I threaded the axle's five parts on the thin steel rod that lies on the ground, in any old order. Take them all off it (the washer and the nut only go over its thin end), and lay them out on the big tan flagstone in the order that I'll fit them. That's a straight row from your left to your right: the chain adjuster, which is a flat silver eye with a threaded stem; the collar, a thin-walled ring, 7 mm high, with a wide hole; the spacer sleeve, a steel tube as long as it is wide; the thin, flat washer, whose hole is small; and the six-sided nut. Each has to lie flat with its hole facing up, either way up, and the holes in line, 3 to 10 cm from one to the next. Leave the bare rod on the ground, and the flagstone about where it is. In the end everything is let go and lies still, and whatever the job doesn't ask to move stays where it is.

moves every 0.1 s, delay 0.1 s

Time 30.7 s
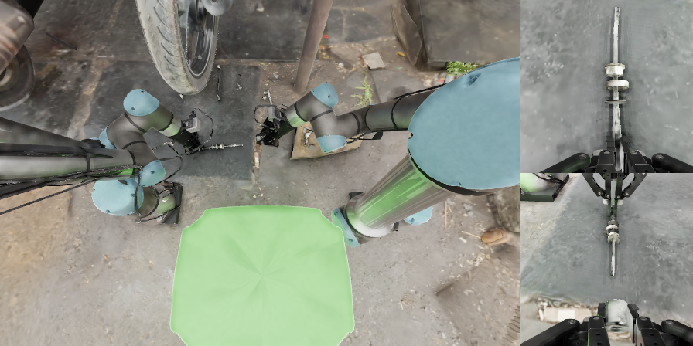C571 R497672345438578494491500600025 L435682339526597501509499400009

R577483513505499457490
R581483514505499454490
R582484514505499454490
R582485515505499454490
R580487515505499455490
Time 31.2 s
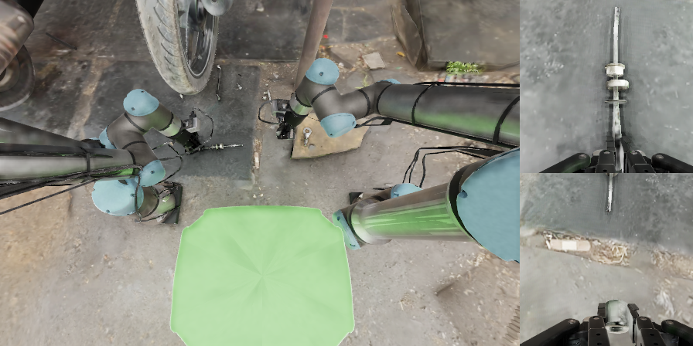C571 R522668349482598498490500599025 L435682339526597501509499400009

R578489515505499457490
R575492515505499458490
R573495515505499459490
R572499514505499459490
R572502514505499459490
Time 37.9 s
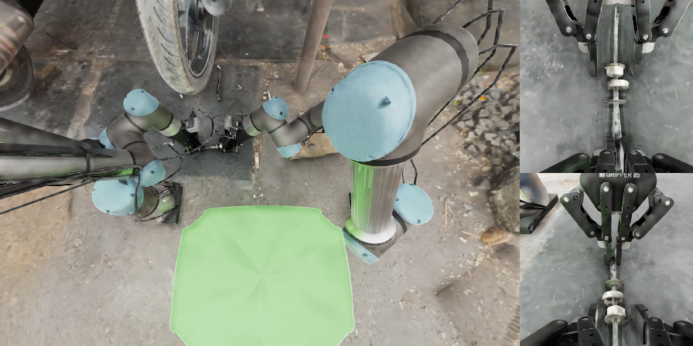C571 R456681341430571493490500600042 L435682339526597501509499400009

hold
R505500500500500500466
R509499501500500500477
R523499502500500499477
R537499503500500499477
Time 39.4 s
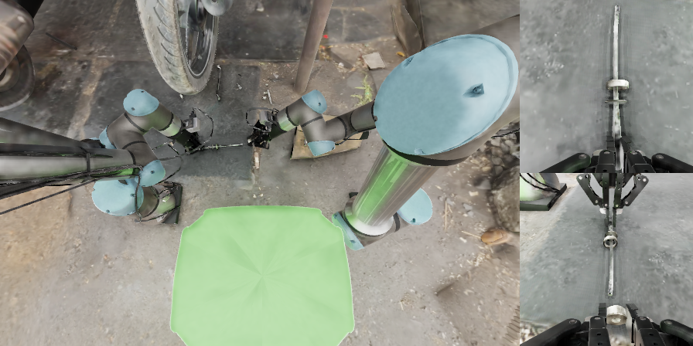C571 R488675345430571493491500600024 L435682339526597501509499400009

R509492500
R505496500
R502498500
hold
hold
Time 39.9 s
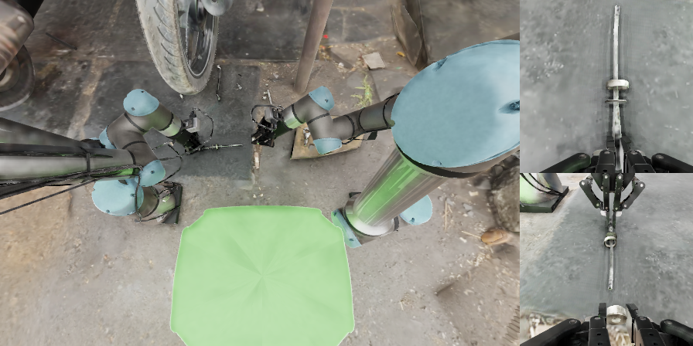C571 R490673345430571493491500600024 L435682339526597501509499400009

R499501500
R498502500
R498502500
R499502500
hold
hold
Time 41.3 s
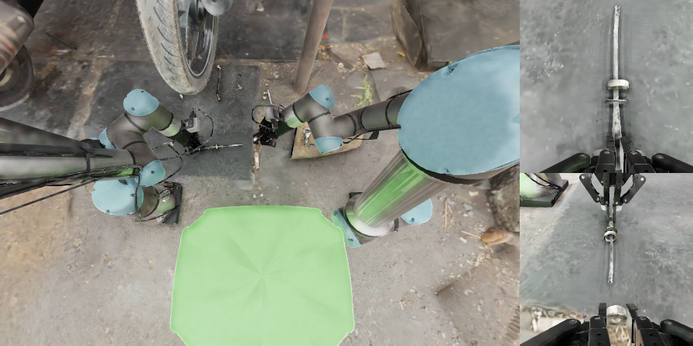C571 R494673345434575494491500600024 L435682339526597501509499400009

R592484511504499461490
R601484511504499457490
R607483512505499455490
R608484512505499454490
R608485512505499454490
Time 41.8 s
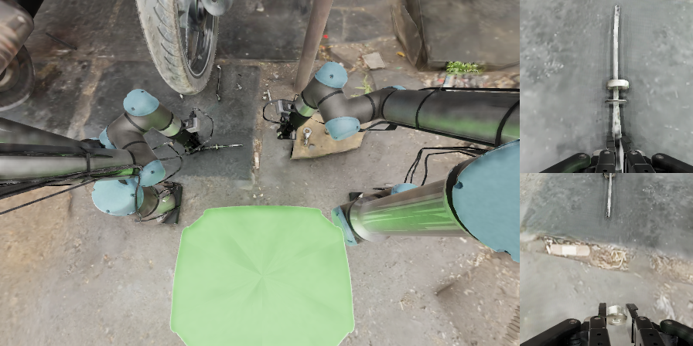C571 R523669349473596498490500599024 L435682339526597501509499400009

R605488512505499456490
R602490512505499457490
R599493512504499459490
R596496512504499459490
R595500512504499460490
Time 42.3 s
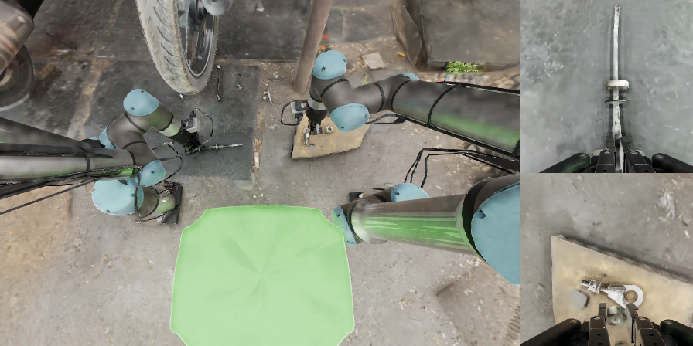C571 R554666353518598503489499599024 L435682339526597501509499400009

R595503512504500459490
R595508511504500460490
R594510511504500460490
R580517509504500466490
R567522507503500471490
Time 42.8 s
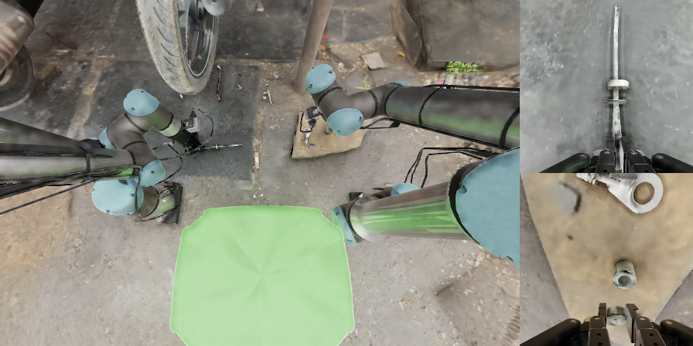C571 R580668356553584506488500599024 L435682339526597501509499400009

R546526504502500480490
R530529502501500487490
R517524500501500493490
R509519499500500496490
R505512499500500498519
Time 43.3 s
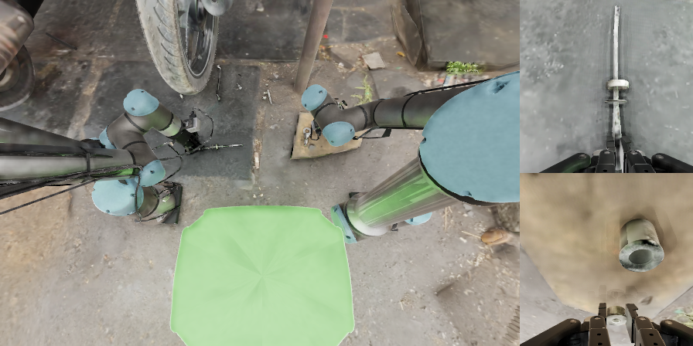C571 R593675358569572508488500599024 L435682339526597501509499400009

R503507499500500499519
R502504499500500500519
R501502498500500500519
R501501498500500500518
R501501498
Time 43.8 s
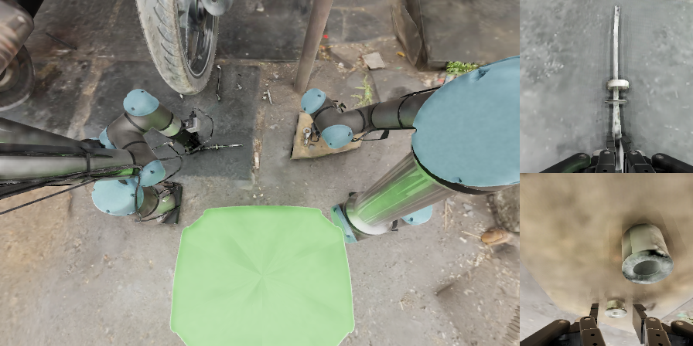C571 R594677358570571509488500599042 L435682339526597501509499400009

hold
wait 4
R499494501
R498489500
R489478499499500502500
R480469499500500505500
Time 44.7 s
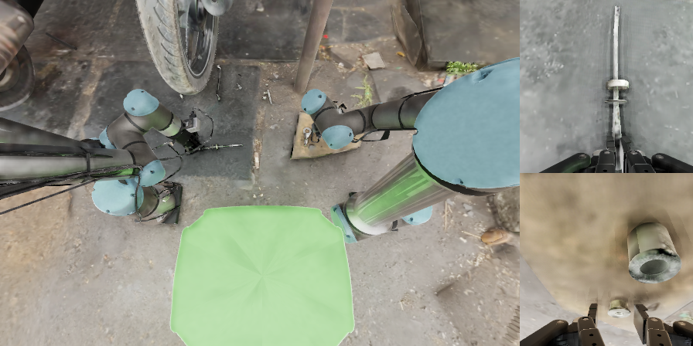C571 R594676357570571508488500599042 L435682339526597501509499400009

R458468496499500512500
R439470494498500518500
R419475491497500525500
R405480488497500530500
R397483487497501532500
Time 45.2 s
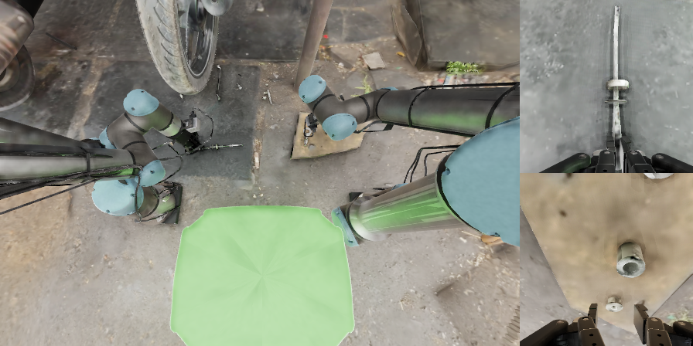C571 R578668356558581507488500599042 L435682339526597501509499400009

R394485486497501534500
R394488486496501534500
R395490487496500533500
R395493487496500533500
R395496487497500533500
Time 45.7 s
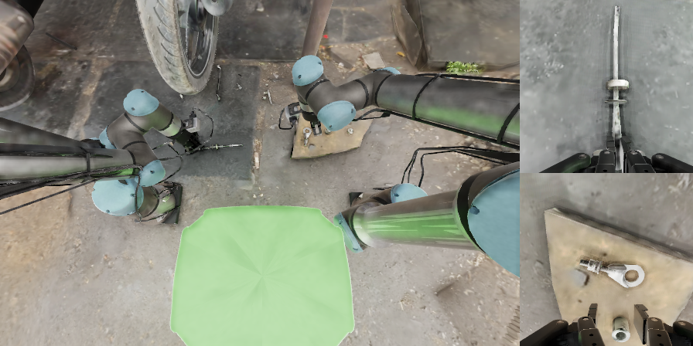C571 R547665352526596503489500599042 L435682339526597501509499400009

R392499487497500534500
R389502486496500535500
R386504486496500537500
R383505485496500538500
R381507485496500538500
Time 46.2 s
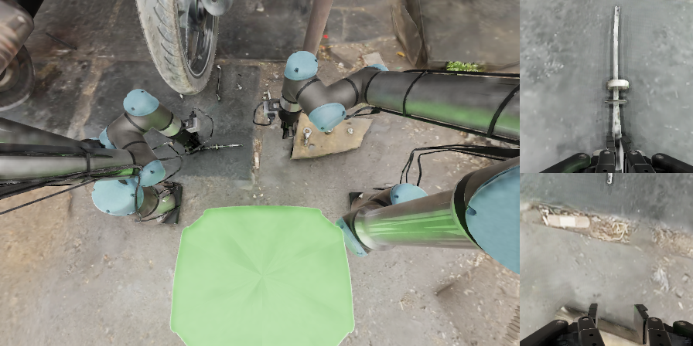C571 R515666348490600499489499599042 L435682339526597501509499400009

R380509484496500539500
R380511483495500539500
R381513483495500539500
R385513483495500537500
R389513483495500536500
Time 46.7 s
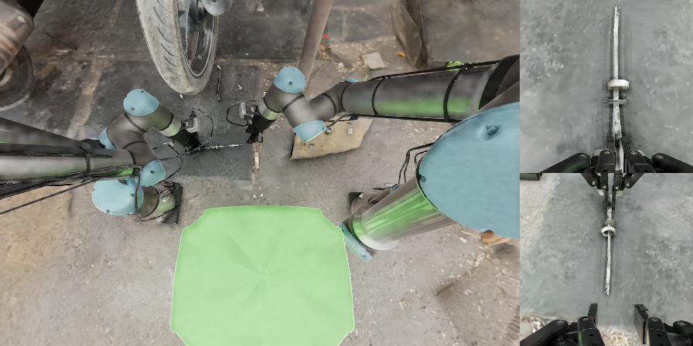C571 R482669345455589496490499600042 L435682339526597501509499400009

R410510486496500529500
R429508488497500523500
R454506491498500515500
R472503494499500509500
R485502496499500505500
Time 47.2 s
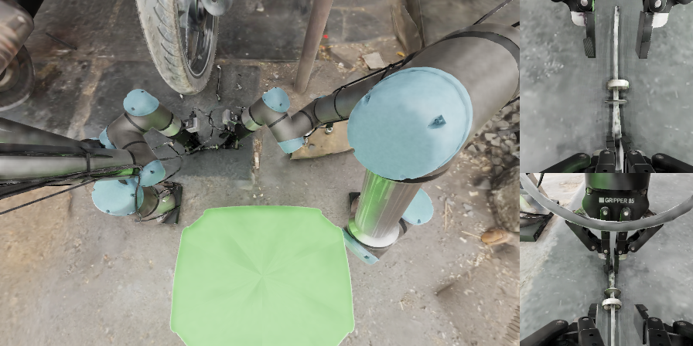C571 R456672341431572494491500600042 L435682339526597501509499400009

R492500498
R495500499
R497499499
R498499499
hold
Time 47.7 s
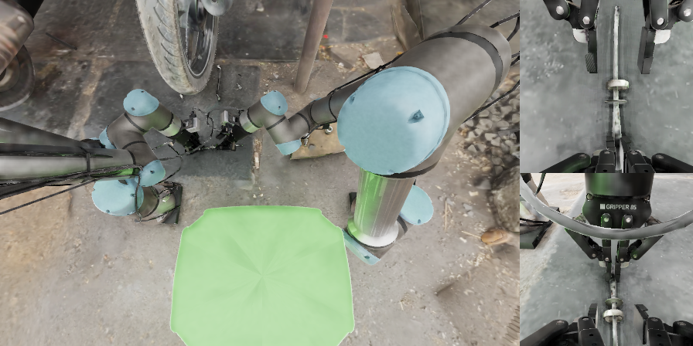C571 R454672341429571493491500600042 L435682339526597501509499400009

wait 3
R499504500
R498507500
R494515499
R490522499
R490524499
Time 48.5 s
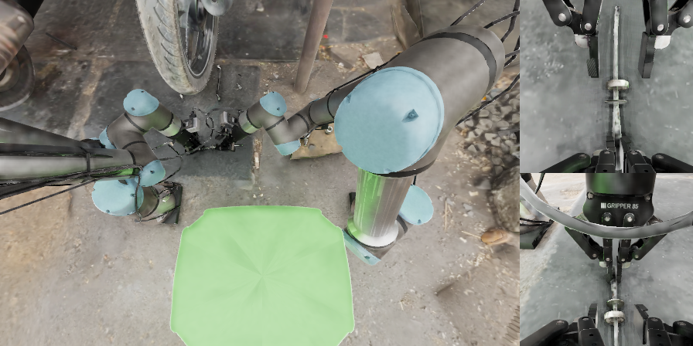C571 R453674340429571493491501600042 L435682339526597501509499400009

R490525499
R493520499
R495515499
R497510500501500499460
R499506500501500499460
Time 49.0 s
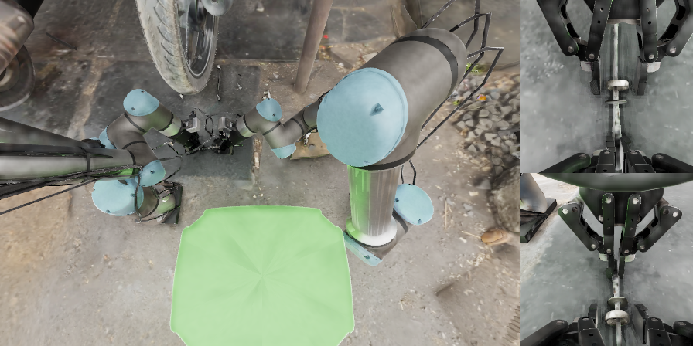C571 R451680340429571493491500600042 L435682339526597501509499400009

R500503500501500500460
hold
R500501500500499500466
R500501500500499500475
R501501500500500500475
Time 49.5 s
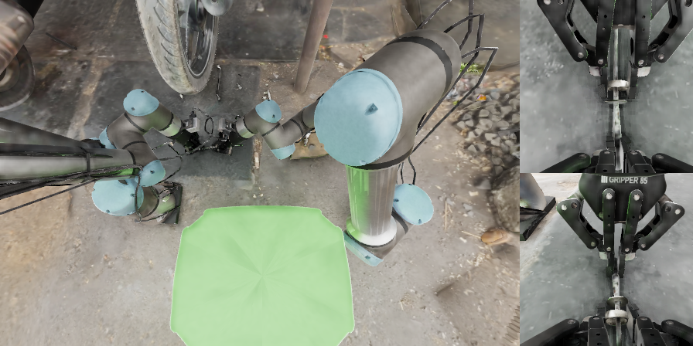C571 R450681340430571494491500600026 L435682339526597501509499400009

R501501500500500500475
hold
hold
hold
hold
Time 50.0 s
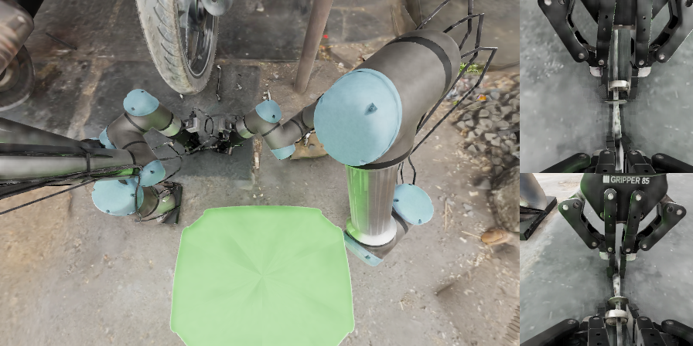C571 R450681340429570493490499599026 L435682339526597501509499400009

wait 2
R504500501
R508499501
R520499502
R532499504
R543499505
R551499506
R556499506
R558498506
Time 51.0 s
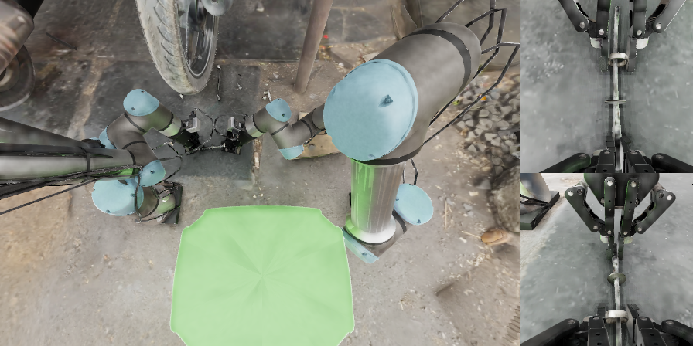C571 R461681341430571493490499600026 L435682339526597501509499400009

R559498506
R559497505
R557488505
R555480505
R546475504
